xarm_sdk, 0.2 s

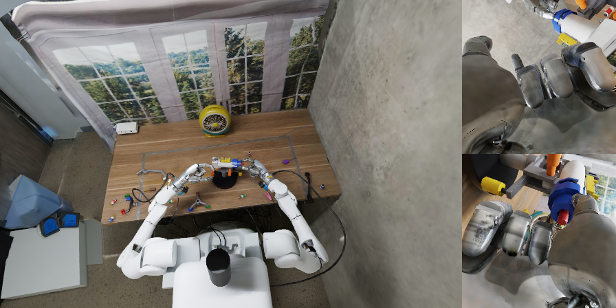R 531 -128 186, 19 98 -10, -86 21 47, 35, tips -39 -143 239, -37 -190 240, -11 -149 138, 8 -150 135, 27 -154 126. L 427 33 289, -27 -96 -8, 96 -27 7, 35, tips -54 145 233, -53 188 233, -27 152 133, -6 155 129, 17 164 122. Camera -182 -35 1406, 55 -3 -84, -7 -100 -1
right.set_servo_cartesian([530.8, -127.7, 186.2, 102.5, 61.2, -179.7])
right.set_gripper_position(316)
right.move_thumb(-38.9, -143.0, 238.7)
right.move_index(-37.4, -190.0, 239.6)
right.move_middle(-11.1, -148.7, 138.0)
right.move_ring(8.4, -149.7, 135.2)
right.move_little(27.5, -154.4, 126.1)
left.set_servo_cartesian([427.4, 32.6, 289.4, 140.4, 83.8, 34.7])
left.set_gripper_position(309)
left.move_thumb(-54.3, 145.3, 233.4)
left.move_index(-53.2, 187.9, 233.3)
left.move_middle(-26.5, 151.8, 133.2)
left.move_ring(-5.7, 155.1, 129.0)
left.move_little(16.7, 163.7, 121.9)

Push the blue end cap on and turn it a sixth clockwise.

right.set_servo_cartesian([529.5, -127.6, 189.2, 100.7, 52.6, -181.8])
right.set_gripper_position(0)
right.move_index(-37.3, -189.8, 239.6)
right.move_ring(8.4, -149.7, 135.3)
left.set_servo_cartesian([427.5, 32.8, 289.3, 140.7, 83.9, 35.0])
left.set_gripper_position(333)
left.move_thumb(-54.2, 145.4, 233.3)
left.move_index(-53.1, 187.7, 233.3)
